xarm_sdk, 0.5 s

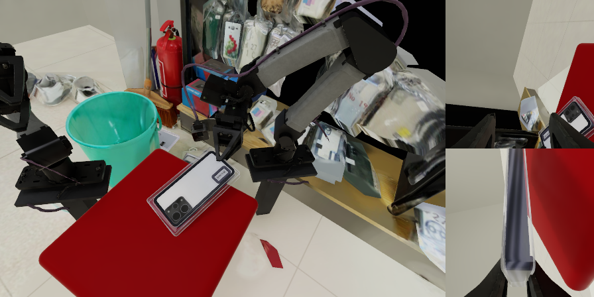R -88 -89 456, -88 41 -23, 16 -21 -96, 14. L -125 219 640, -80 -58 -15, -5 32 -95, 41. Camera -415 2 861, 65 -18 -74, -18 -98 9
right.set_servo_cartesian([-87.8, -88.9, 455.6, -103.6, 7.1, 63.2])
right.set_gripper_position(136)
left.set_servo_cartesian([-125.3, 219.5, 639.7, -99.2, -16.3, 128.5])
left.set_gripper_position(385)

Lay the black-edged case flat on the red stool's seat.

right.set_servo_cartesian([-147.8, -54.7, 475.1, -104.5, 8.8, 68.5])
right.set_gripper_position(0)
left.set_servo_cartesian([-125.3, 219.5, 639.6, -99.3, -16.3, 128.6])
left.set_gripper_position(381)
